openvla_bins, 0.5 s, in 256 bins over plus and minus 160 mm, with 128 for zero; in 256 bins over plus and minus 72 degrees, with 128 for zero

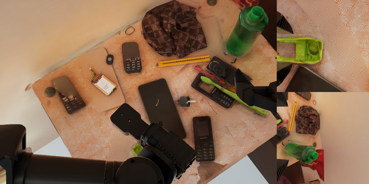R 235 -59 680, -26 -56 79, 94 -33 8, 94. L 49 172 821, 0 32 95, 68 -70 24, 59. Camera 850, 0 -32 -95

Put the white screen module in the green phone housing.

128 128 128 128 128 128 255 109 93 116 128 146 182 161
